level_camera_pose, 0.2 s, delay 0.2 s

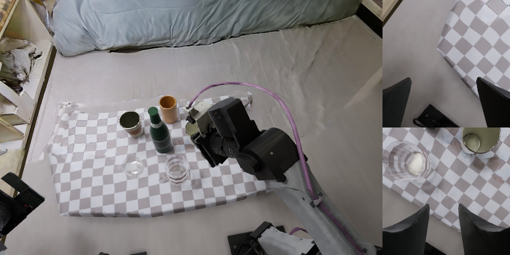R 49 524 219, -43 79 44, 71 -1 71, 37. L -444 542 63, -51 75 43, 65 0 76, 87. Camera 755, 0 87 49, 100 0 0
R512631305457579544571499571037 L389635266449575543565500576087

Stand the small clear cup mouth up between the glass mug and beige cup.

R536633303473574562592500540038 L389635266449575543564500576087
